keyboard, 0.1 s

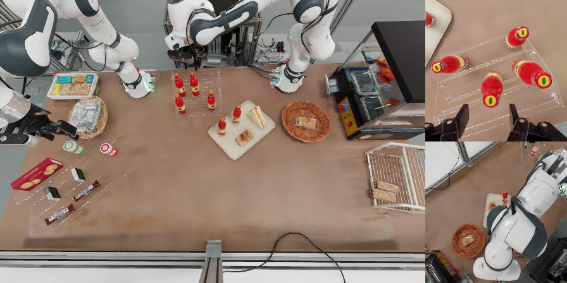R -141 762 739, 1 100 0, -96 1 30, 56. Camera 1067, -3 93 37, 100 3 0

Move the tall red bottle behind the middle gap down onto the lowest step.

> f5
